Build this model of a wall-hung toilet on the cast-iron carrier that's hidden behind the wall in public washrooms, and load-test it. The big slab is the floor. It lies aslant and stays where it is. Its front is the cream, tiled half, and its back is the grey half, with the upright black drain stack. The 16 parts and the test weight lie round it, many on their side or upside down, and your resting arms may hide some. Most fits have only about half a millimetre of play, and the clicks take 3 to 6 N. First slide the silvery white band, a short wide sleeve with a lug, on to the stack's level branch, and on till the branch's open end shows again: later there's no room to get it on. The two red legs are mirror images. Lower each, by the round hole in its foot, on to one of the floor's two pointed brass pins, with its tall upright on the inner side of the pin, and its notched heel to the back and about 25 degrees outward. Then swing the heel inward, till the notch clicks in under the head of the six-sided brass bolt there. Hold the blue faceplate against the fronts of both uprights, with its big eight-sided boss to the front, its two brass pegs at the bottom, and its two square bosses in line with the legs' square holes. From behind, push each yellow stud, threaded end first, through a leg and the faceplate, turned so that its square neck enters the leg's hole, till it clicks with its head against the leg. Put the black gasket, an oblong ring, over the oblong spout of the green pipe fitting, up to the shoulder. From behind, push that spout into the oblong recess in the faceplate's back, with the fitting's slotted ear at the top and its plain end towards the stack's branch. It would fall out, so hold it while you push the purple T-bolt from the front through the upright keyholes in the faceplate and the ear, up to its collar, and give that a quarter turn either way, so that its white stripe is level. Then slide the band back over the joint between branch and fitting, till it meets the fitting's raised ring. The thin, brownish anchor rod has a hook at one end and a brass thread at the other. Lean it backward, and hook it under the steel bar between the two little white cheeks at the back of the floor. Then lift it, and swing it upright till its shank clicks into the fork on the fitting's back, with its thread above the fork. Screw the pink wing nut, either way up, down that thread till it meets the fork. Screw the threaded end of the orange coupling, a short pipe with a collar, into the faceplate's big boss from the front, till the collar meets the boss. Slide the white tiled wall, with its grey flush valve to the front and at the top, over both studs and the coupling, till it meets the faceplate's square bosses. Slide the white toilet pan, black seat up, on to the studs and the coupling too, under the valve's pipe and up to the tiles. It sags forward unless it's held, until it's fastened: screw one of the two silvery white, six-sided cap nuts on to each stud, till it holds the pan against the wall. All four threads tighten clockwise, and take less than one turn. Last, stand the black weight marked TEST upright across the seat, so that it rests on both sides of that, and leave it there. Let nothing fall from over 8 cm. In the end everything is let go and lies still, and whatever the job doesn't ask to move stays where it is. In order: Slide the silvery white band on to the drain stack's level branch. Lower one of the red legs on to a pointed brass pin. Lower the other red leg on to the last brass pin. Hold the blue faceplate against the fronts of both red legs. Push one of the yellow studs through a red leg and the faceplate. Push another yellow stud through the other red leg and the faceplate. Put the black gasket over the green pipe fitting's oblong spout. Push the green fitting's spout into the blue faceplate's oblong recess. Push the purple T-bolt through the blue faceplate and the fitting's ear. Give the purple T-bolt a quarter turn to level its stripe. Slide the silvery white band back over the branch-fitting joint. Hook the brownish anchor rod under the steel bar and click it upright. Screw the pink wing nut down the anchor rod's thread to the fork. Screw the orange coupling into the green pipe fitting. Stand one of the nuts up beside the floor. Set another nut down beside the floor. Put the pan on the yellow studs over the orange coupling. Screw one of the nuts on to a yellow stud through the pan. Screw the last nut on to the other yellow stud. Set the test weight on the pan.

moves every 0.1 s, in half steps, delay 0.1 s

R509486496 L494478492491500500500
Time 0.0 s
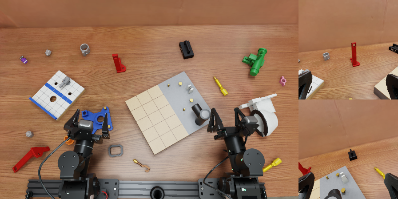C569 R562672308486503599595530513095 L446675305514508599599508486094

R518474492 L487456482485500500500
R525446487 L476432500482500499500
R521414484508496499500 L471422524485504500500
R520394486504498498500 L478458543481510502494
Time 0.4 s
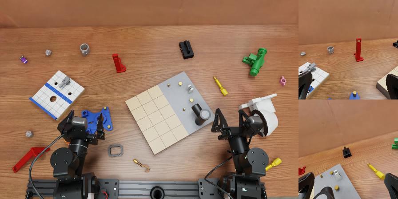C569 R568672307491507599595531507095 L441671304508519598599505490094

R518396492492500497500 L486478550486512502494
R523396496488506497500 L488484551490512502500
R514416498497504493500 L493480534497510503500
R525426513495508494500 L487486543497508503494
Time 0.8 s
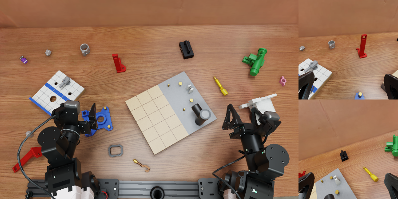C569 R573660306495515599594533500095 L437671312510532594599502488088

R538434525487514495500 L480490557498506505494
R542434529484518494500 L475496562494504505500
R552450538488520492500 L473506563493504503494
R560466545487524491500 L471502568495504504494
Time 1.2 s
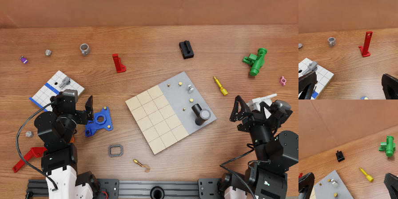C569 R577654309499525597594534492095 L434675321512538592599501487082

R565480552484524494500 L471502572495504504500
R572488553486526493500 L474510573494504505494
R571494551488526492500 L475508575496504506494
R575502549488526492500 L474510578498504505500
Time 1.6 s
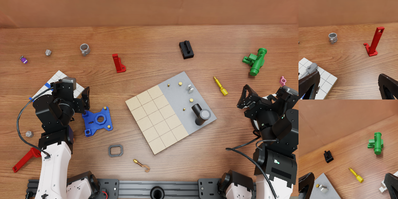C569 R586657318509538592592533478095 L429681332513545588599500486073

R561492534495520494500 L482502557
R561490527495520494500 L480506557498502505494
R563494527491522495500 L478510567498502505494
R571496531489524496500 L473518580495502504500
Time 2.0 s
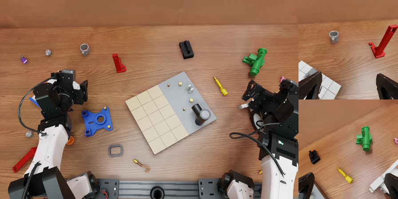C569 R594664323517548586589530465095 L426686341513549586599499485068

R557488525494520496500 L480510557
R545476502494518496500 L479510560501500506493
R535454484497518497500 L479512569503500507493
R538448476495522498500 L473526580501500506500
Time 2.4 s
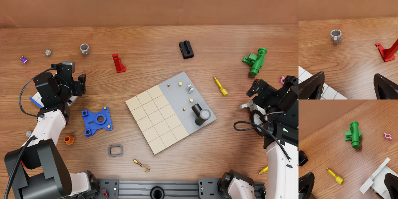C569 R600668324523558578585527455095 L423691350514553584599498485062

R531448486500518496500 L482518557
R520438482506512495500 L485516559502500505500
R510432474508508494500 L486516570507502506500
R507428471511506495500 L485524575507502506500
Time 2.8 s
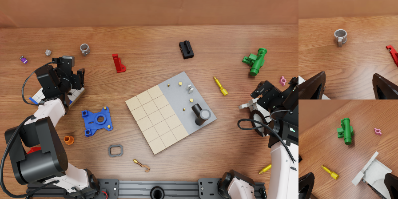C569 R602666320527563573582525448095 L420697359513554583599498486060

R507434486513504494500 L489534573
R508450499511502495500 L492532574
R509462505508502494500 L496516559
R509466505506502495500 L497514552
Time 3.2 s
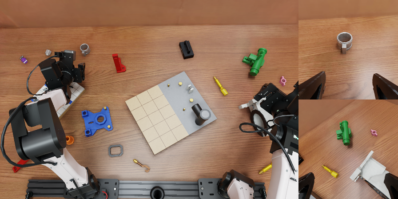C569 R602662316529561573581525447095 L417704369513554583599499486060

R509466505507502497500 L499510551
R509464505507502497500 L498512554
R506472504507502497500 L501510541
R503486503 L501506537
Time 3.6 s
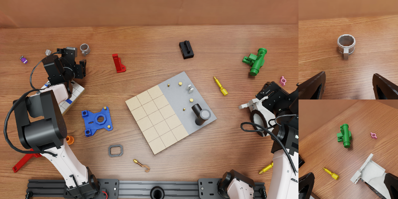C569 R603659317530559575581525447095 L417708375513554583599500485060

R503494501 L500502535
R503494501 L500502535
R501494502 L501504532
R501496502 L503504531
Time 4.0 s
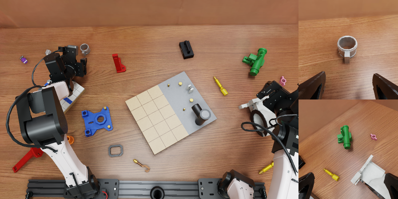C569 R603658317530559575581525447095 L417710379513554584599500485060

L503502531
L503502531
L503500525
L502498519
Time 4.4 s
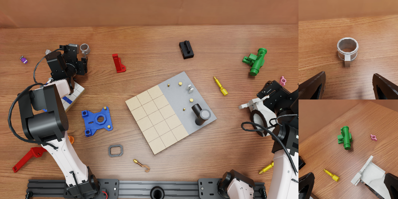C569 R603658317531558575581525447095 L417711381513553584599500485060

L503496516
L503494516
L503494516
L501496513
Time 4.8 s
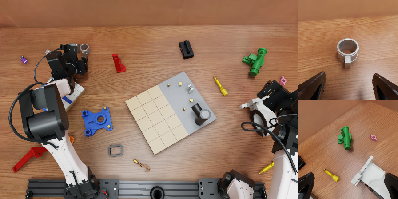C569 R603658317531558575581525447095 L417711382512553584599501485060

L501498506
hold
hold
hold
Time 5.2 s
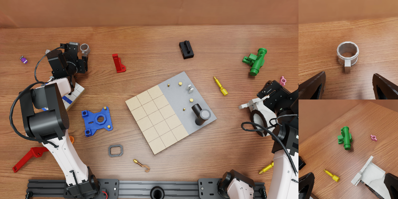C569 R603658317531558575581526447095 L417711383512552584599501485060

hold
L502508523
L504516542502498499500
L505522550
L506524543
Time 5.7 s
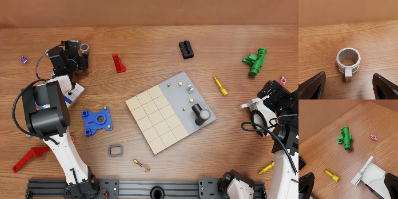C569 R603658317531558575581526447095 L418712388512551585599501485060

L501518537500496500500
L500514529
L498516521
L500516515
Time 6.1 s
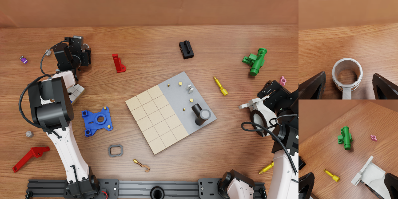C569 R603658317531558575581526447095 L419714395512550586599501486060

L499516513
L501512506
L501512508
L501512508
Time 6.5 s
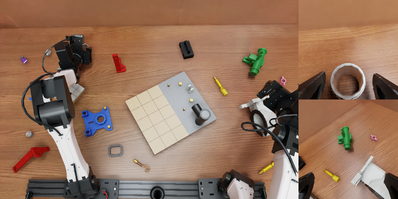C569 R603658317531558575581526447095 L419716398511550586599502486060

L500514511
L501514506
L501512502497500499492
L499508498497500499492
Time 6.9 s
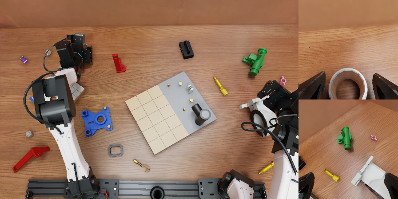C569 R603658317531558575581526447095 L419717400511550586599502486058

L501506497
L501504497
L501504497
L499504498
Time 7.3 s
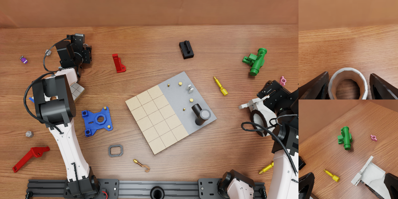C569 R603658317531558575581526447095 L419717400511550586599501486053

L499504498498500501485
L499502498500500500485
L500502500500500500493
hold
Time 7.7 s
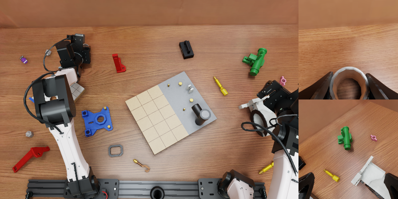C569 R603658317531558575581526447095 L419717399511551585599501486041

hold
hold
L500502500500500500460
hold
hold
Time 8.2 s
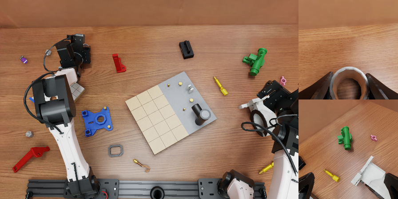C569 R603658317531558575581526447095 L419717399511551585599501486041

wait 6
R499500498497498497500 L497482497497500499490
R497502499495498494500 L496462495497500497490
R498500501495498494500 L499442494491502491490
R499500498495498494500 L504424489488504488490
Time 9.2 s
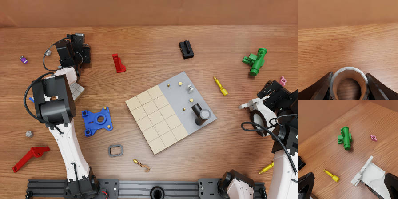C569 R603658317531558575581526447095 L419717400511552585599501486041

R501500497496498495500 L523400487488506483490
R501500497496498495500 L537378490494510483490
L545356493498510481490
L536362506509508487490
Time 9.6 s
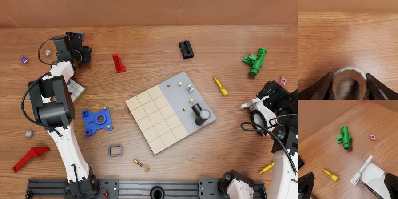C569 R603658317531559575581524447095 L422715394517567573599489487041

L526378514518508492490
R501496502 L535386500511508491490
R499494503 L547386483501508487490
R499496503 L562364481502510484490
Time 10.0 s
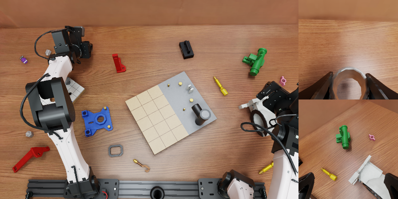C569 R603658317532559574582522447095 L425708394521567571598485485041

R501496502 L549360497512508488490
L531376506518506492490
L538392492511506491490
L555398475501506487490
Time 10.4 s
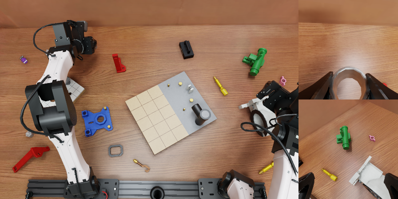C569 R603658317532559574582522447095 L432699392527570567596478484041

L573382471499508483490
L558376487509508487490
L559374484511506486490
L562386472506506484490
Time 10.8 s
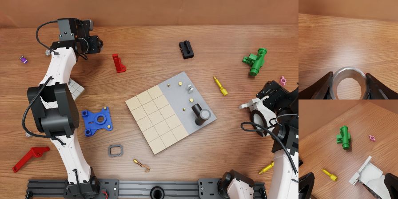C569 R603658317532559574582522447095 L441694387532573560595472484041

L576392464501506482490
L562398476507506486490
L564400476508506483490
L564404467503506483490
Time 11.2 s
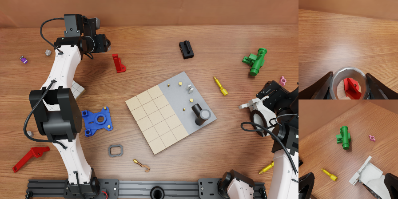C569 R603658317532559574582522447095 L450689383537575555593466484041

L578406458500506480490
L565410468506506484490
L567412468506506484490
L567422459501504482490
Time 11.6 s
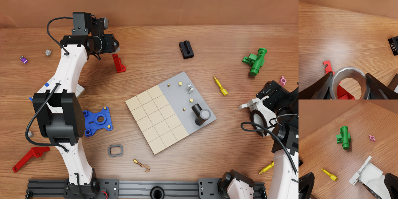C569 R603658317532559574582522447095 L460685379542575550590459485041

L579428451496506482490
L564434458500506485490
L563442456499504483490
L565450451496504482490
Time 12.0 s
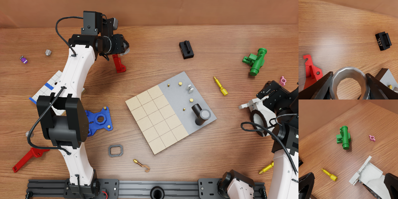C569 R603658317532559574582522447095 L471682374547575546588454485041

L577458441491504480490
L563460450494506483490
L560466449494504483490
L560470444493504484490
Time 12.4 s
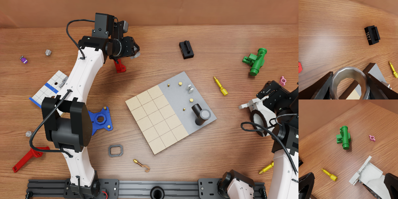C569 R603658317532559574582522447095 L482681369552575541585448486041

L575472438491504480490
L560468449494506483490
L558472448494504483490
L558476448492504482490
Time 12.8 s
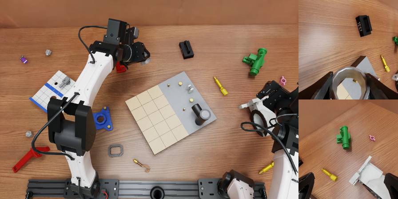C569 R603658317532559574582522447095 L492683363557574536581443488041

L569482438489504481490
L555476447493504484490
L552480446492504482490
L555482447492504482490
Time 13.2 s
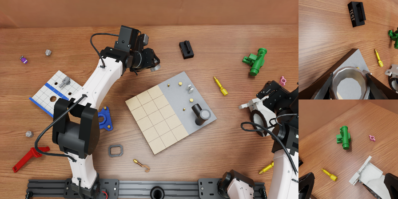C569 R603658317532559574582522447095 L502686357561573531578439490041

L566488437489506481490
L552482446490506483490
L550486445490506483490
L550490446489504481490
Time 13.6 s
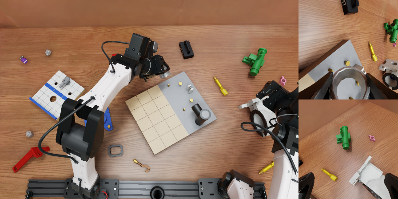C569 R603658317532559574582522447095 L511690351566571526575434492041

L559500436485506481490
L546492442488506483490
L544498443485506482490
L546506442483504481490
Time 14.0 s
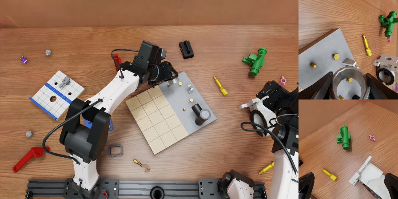C569 R603658317532559574582522447095 L520693345571568521570429494041

L557512432480506480490
L543508439482506484490
L535512440480506485490
L528516446480506485490
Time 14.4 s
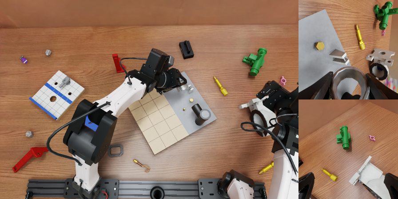C569 R603658317532559574582522447095 L529695338576563516564423497041

L530518445478506486490
L528520446479508488490
L517516455482506490490
L510510460483506492490
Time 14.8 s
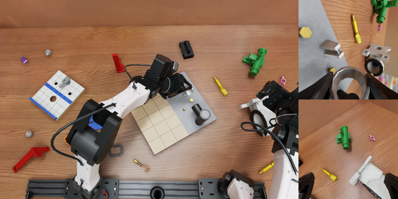C569 R603658317532559574582522447095 L534698333580559511559419501041

L509506461486506493490
L509504461488506492490
L509506461488506492490
L507506462488506492490
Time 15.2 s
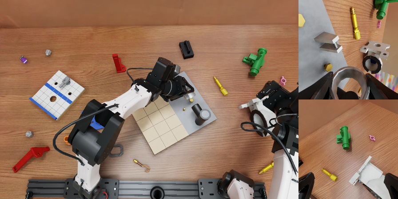C569 R603658317532559574582522447095 L536699331582557509557418504041

L508504464488506492490
L505504463486508493490
L503504468489506494490
L498504472491506495490
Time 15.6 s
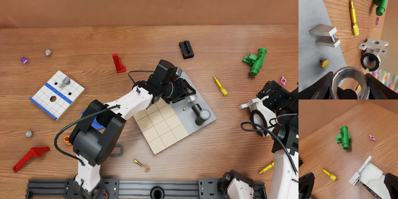C569 R603658317532559574582522447095 L538699328583555506555416506041

L497504475492506497490
L496502477495506498490
L496502477495506498490
L497500479495506498490
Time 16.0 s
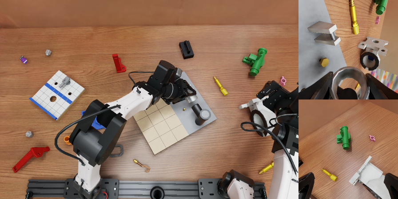C569 R603658317532559574582522447095 L538699327584555505554416507041

L498498481497504497490
L499494487
L499492494
L500486500
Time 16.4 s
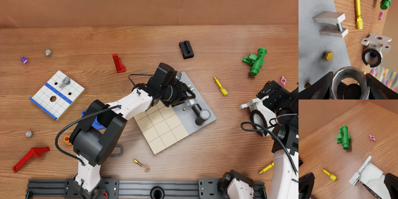C569 R603658317532559574582522447095 L538701325584555502554417508041

L501484502
L502486504
L499486503
L499486503
L499490503
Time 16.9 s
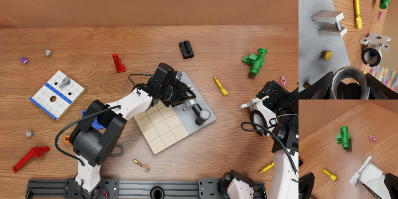C569 R603658317532559574582522447095 L538701325584554502554416508041

L499496503
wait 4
L500502504497502499490
L500502504
L499500503
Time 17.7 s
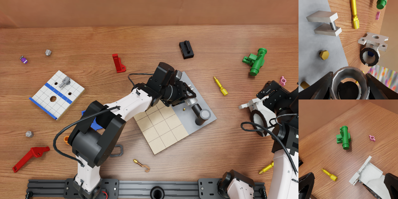C569 R603658317532559574582522447095 L538699325585553502553416507041

L504502498
L508504494
L508504494
L506504495
